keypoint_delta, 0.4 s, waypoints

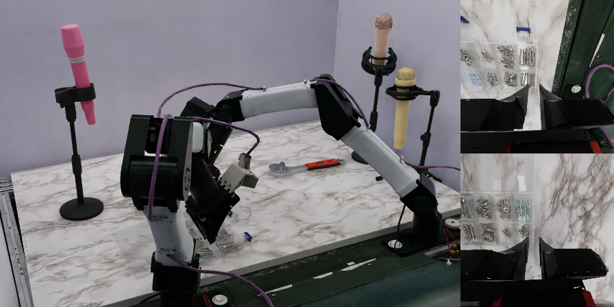R -86 618 1185, -49 82 -29, -48 3 88, 21. L -42 608 993, 38 90 21, 48 1 -88, 22. Camera 671, 0 39 92, 100 0 0

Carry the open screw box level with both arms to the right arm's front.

R500529489492501510499499504 L499533500502500496509501489
